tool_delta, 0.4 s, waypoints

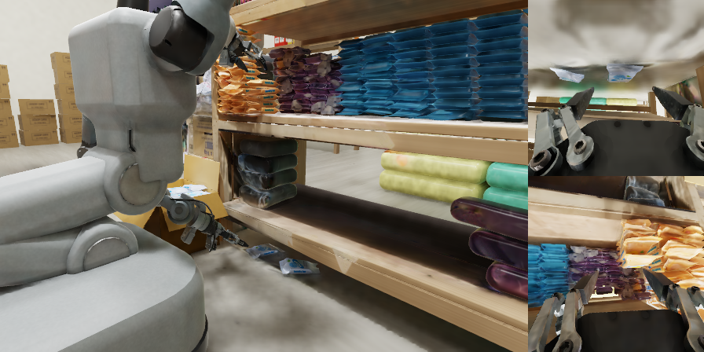R -25 -102 1119, 51 55 66, -79 0 61, 80. L -89 546 1199, 68 60 43, -56 4 83, 101. Camera 624, 0 22 97, 100 0 0

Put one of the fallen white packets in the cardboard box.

R500500500500500500501 L510508567498500504500
